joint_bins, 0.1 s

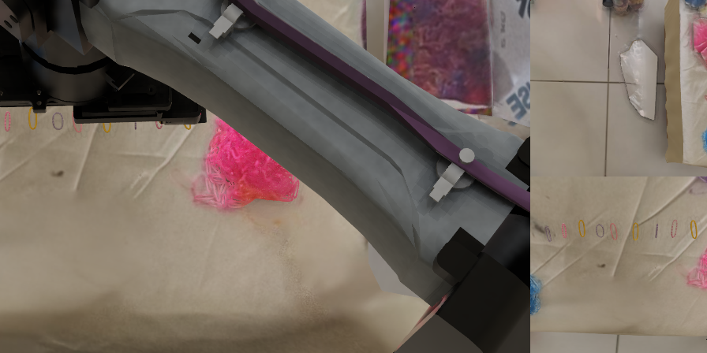R joints 50 128 122 -84 0 48, 276 25 119, 2 1 -100, 5 -100 -1, 92. L joints 12 76 98 -84 5 12, 270 352 306, 48 1 -88, -1 -100 -2, 93. Camera 54 2 790, 25 -13 -96, -1 -99 13

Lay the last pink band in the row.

128 128 129 128 128 128 255 128 128 128 128 128 128 255
